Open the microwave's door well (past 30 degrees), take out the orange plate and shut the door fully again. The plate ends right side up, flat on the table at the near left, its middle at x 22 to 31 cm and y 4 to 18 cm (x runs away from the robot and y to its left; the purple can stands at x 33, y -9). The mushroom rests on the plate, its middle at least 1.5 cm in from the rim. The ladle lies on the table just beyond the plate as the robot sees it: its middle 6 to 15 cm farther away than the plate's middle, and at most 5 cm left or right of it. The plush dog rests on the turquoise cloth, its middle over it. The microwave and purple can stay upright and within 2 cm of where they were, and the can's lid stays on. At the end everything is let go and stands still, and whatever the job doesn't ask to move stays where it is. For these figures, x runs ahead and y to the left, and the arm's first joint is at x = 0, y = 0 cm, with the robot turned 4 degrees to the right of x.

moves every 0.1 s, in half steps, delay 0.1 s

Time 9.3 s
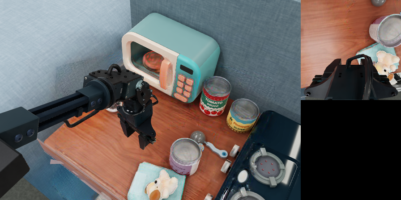C553 R490633326504600496426506567036

R437512609503452506500
R437512609501454508500
R442518600501458508500
R447530591501460506500
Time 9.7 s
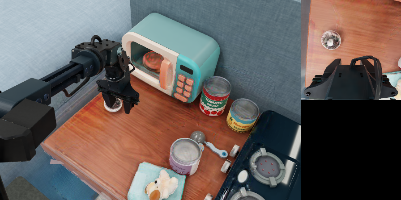C553 R480635348502600500408502540036

R464546549499478504500
R479558513497492504500
R492538501
R496522499
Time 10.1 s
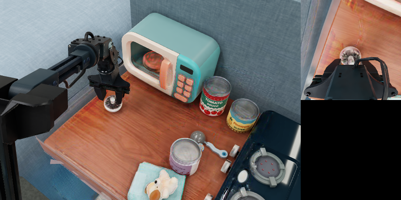C553 R474642356501600499404501527036

R498506500
hold
hold
hold
hold
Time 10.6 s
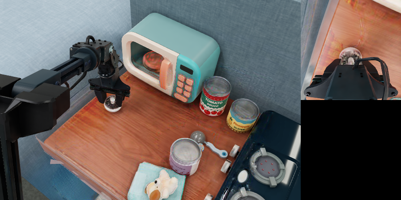C553 R474644356501600499404501526036

hold
hold
hold
R500500500500500500464
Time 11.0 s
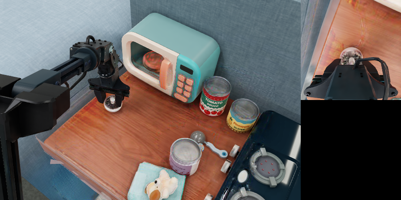C553 R474644356500600499404500526036

R500498500502500500464
R500500500500500500479
R500500500500500500489
R500500500500500500489
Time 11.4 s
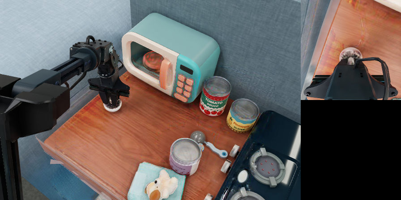C553 R474644356500600499404500526012

R500500500500500500489
R496466499504502499490
R494432499506504497490
R496448501
R501470504
R500490502
R500494502
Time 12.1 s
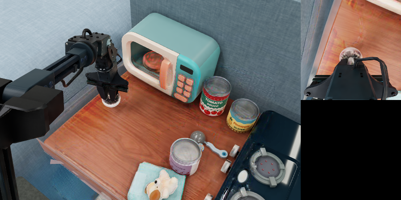C553 R474638356500600500404500528012

R500494500
R498494500
R500494502
R500496502
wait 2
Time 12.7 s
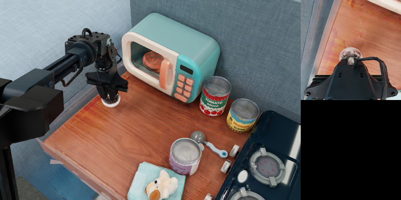C553 R473638356500600500404500528012

R481500480
R465504460
R445502447
R434500442
R437504446
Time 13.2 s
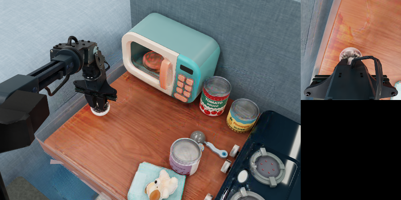C553 R466638348500600499405500530012

R445510451
R466532468498498500490
R486546484494498501490
R497538492
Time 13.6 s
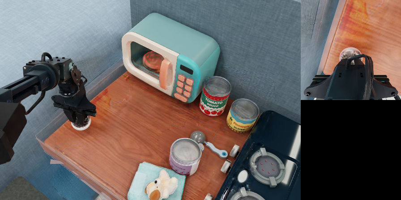C553 R457640340499600501404499529012

R499526494
R499514496498498500521
R499510496498500500521
R499508496498500500516
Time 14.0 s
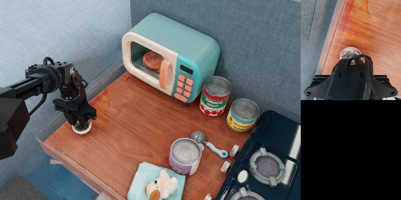C553 R457643340499600500404500529022

R499508496
R499508496
R500508498
R500508498
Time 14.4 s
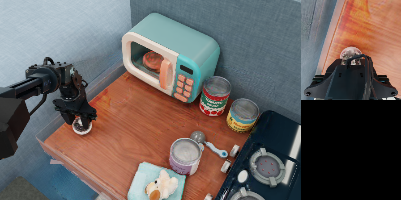C553 R457644340499600499404500529031

R500506498
hold
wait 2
R500472502502500500500
R501444506506500499500
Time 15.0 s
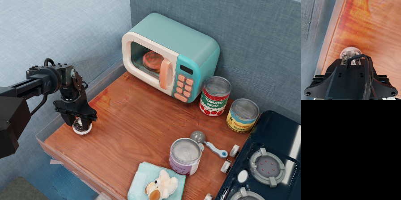C553 R457644340499600499404500529031

R524436517515506494500
R550438530525510489500
R579470534528516484500
R599498536532524482500
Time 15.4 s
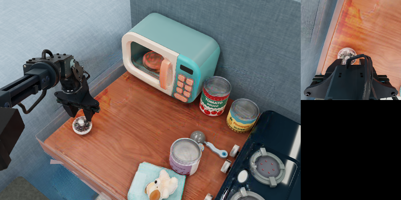C553 R462637342504600506405501531031

R608502541536526481500
R608496541536526483500
R608498539534526484500
R608496539536526481500
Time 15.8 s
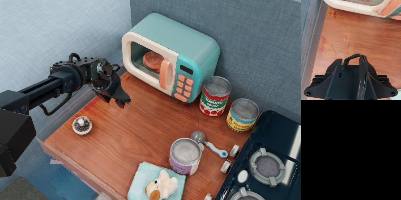C553 R481635351519593531412502547031

R597498534532522484500
R584500526525518487500
R561498516517514490500
R542496511511508493500
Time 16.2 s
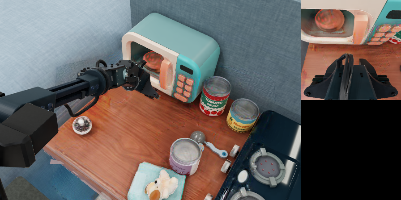C553 R498635358534582546419500559031

R523496507507504495500
R511496505
R506496503
R506496501
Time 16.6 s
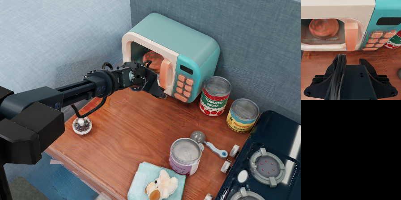C553 R501635359537579548420500561031

R506494501
R506494501
R504494501
R502496502
R502496502
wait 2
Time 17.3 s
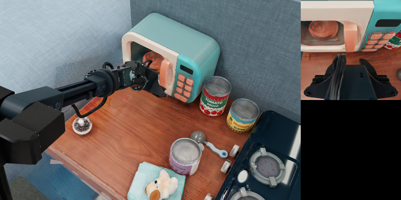C553 R502635359537579549421500561031

R505500505498500500500
R510500513
R512502519
R515506520498500502500
R510504515
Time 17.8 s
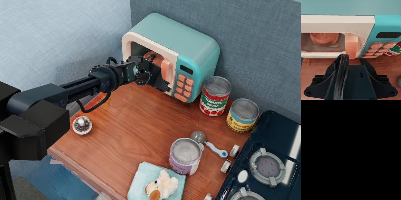C553 R504633363538577551420500560031

R505506507
R502506500496500502469
R500504498498500502469
R500504498498502502482
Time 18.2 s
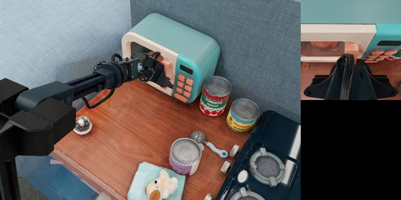C553 R505633365538578550420500559019

R498502498498500500482
R498504498498500500482
R489500491500510502490
R482496486500518502490
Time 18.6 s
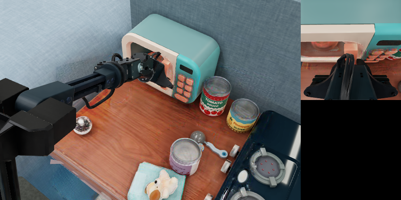C553 R505633364538578550420500561019

R476492485502518500490
R474492483502520500490
R469496482502524500490
R465496482500526500490
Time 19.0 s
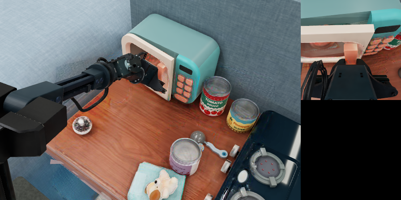C553 R502633362545578544430500572019

R464496484500526502490
R466498484500528502490
R449502482500540500490
R435506482500552500490
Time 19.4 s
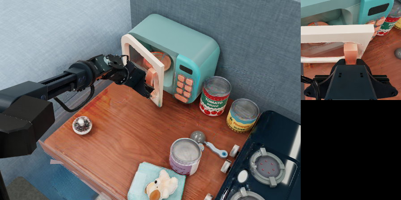C553 R496633358553578533447500585019

R426506489500552502490
R426506491500554502490
R424502502500556502490
R423500510500556500490
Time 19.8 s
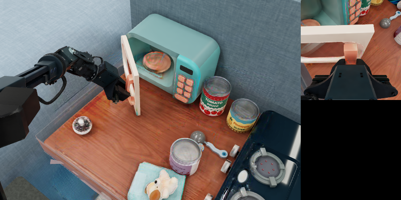C553 R482633355561578510485499599019

R427502515502554500490
R428502521502554500490
R450502519502536500490
R473504512502518500490
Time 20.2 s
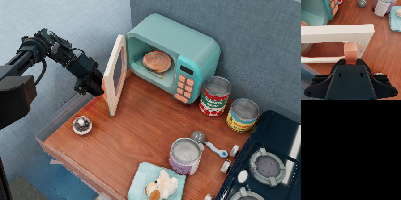C553 R470633357560579486524499597019

R489502505502506500515
R493502505502504502515
R494500503502502502512
hold
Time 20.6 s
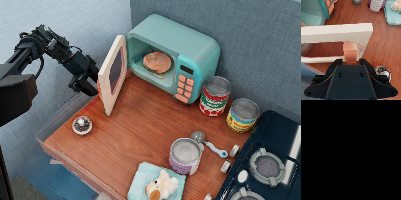C553 R468633358559579483530498595031

hold
hold
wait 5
R484494498501492508500
R467492498504484516500
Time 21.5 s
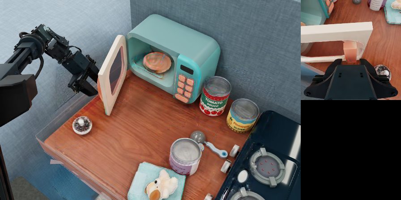C553 R467633358558580483530499595032

R464490470514488518500
R466488442521498520500
R474484421523502519500
R479482416525504519500
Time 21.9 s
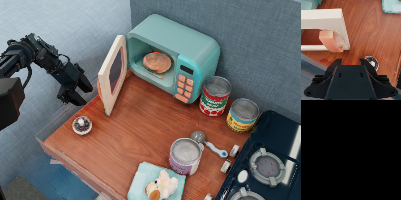C553 R460634350548587492526495596032

R505484415525502521500
R534486421527500525500
R577488438529504524500
R613488453531508522500
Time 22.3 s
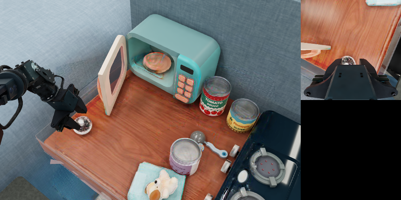C553 R461633334532594508526483595032

R619498501534510516488
R614510540536514512488
R589516577535510506493
R571518596532510500500
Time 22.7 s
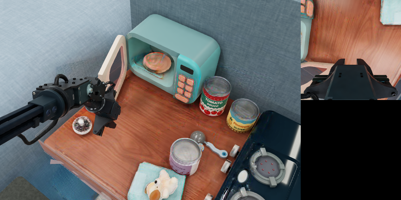C553 R481633338521592532530462588021

R556520606532504498500
R550522608532502496500
R542528595526500495500
R535528586521498493500
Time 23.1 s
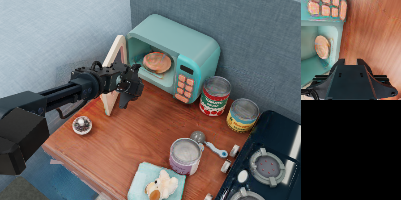C553 R491635360523581554531441575021

R532526573519500492500
R526524561515500492500
R517518540509498495500
R512512527505498495500
